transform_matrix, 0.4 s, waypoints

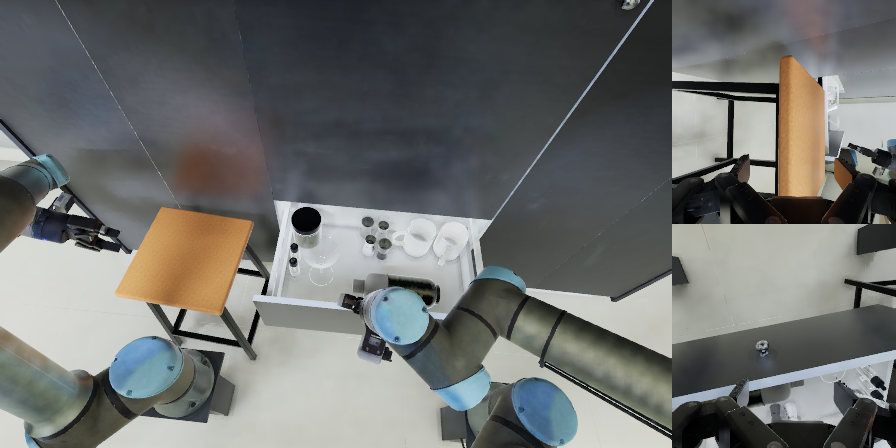R 167 -50 405, 35 6 -94, 17 98 13, 88. L 293 601 361, 4 -91 -42, -3 -42 91, 88. Camera -104 19 1160, 54 3 -84, 10 -99 3
right matrix: -0.922 0.170 0.349 0.167 0.204 0.977 0.062 -0.050 -0.330 0.128 -0.935 0.405; gripper: 0.088
left matrix: 0.999 -0.029 0.044 0.293 0.028 -0.424 -0.905 0.601 0.045 0.905 -0.423 0.361; gripper: 0.088

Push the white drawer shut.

right matrix: -0.900 0.075 0.429 0.150 0.095 0.995 0.024 -0.052 -0.425 0.062 -0.903 0.386
left matrix: 0.999 -0.028 0.045 0.293 0.029 -0.423 -0.905 0.600 0.044 0.905 -0.422 0.361
